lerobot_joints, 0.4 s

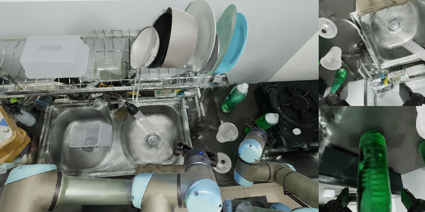R joints 81 -92 154 -197 -125 31, 383 -328 175, 49 -65 -59, 80 60 0, 88. L joints -5 -147 127 -81 -54 -70, 278 72 354, 58 -19 -79, 35 94 3, 87. Camera 111 240 1030, 44 -8 -89, -8 -100 4
{"right_j1.pos": 81.2, "right_j2.pos": -92.4, "right_j3.pos": 154.2, "right_j4.pos": -196.9, "right_j5.pos": -125.0, "right_j6.pos": 30.6, "right_grip.pos": 100, "left_j1.pos": -4.8, "left_j2.pos": -146.8, "left_j3.pos": 127.3, "left_j4.pos": -81.4, "left_j5.pos": -53.6, "left_j6.pos": -69.5, "left_grip.pos": 100}

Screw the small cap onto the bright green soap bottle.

{"right_j1.pos": 45.9, "right_j2.pos": -131.1, "right_j3.pos": 145.4, "right_j4.pos": -147.3, "right_j5.pos": -80.2, "right_j6.pos": -1.5, "right_grip.pos": 81, "left_j1.pos": -7.9, "left_j2.pos": -145.4, "left_j3.pos": 143.0, "left_j4.pos": -109.7, "left_j5.pos": -46.8, "left_j6.pos": -52.7, "left_grip.pos": 100}
